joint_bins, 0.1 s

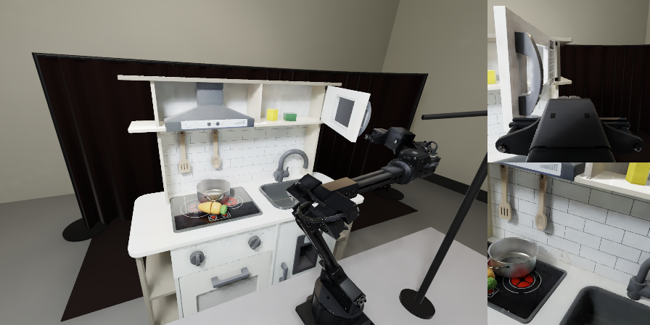R joints -92 -35 29 96 69 -86, 140 -209 276, 91 -39 13, -39 -92 -1, 0. Camera -197 337 396, 84 -40 -37, -42 -91 3

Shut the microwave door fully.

127 129 129 128 129 128 0
